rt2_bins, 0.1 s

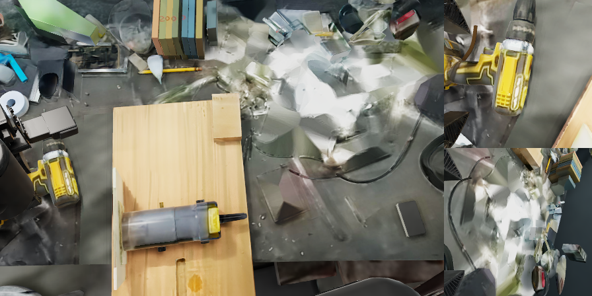R 257 -440 182, 73 31 -62, 37 -93 -2, 108. L 399 377 99, -5 21 -98, -95 -32 -2, 98. Camera 168 25 824, 29 -6 -96, -20 -98 0

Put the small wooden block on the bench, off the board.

0 128 128 128 128 128 128 0 127 128 126 128 129 128 0
